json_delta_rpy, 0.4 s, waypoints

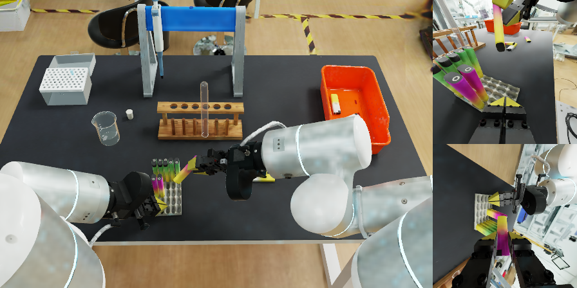R 593 55 127, 23 83 -50, -20 54 81, 21. L 550 138 20, 31 -64 -71, -90 -43 -1, 0. Camera 66 24 859, 63 -2 -78, -2 -100 1

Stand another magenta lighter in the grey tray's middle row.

{"right": {"position": {"x": -3.2, "y": 35.8, "z": -16.8}, "rotation": {"roll": -16.8, "pitch": -20.5, "yaw": 29.2}, "grip": 0.11}}
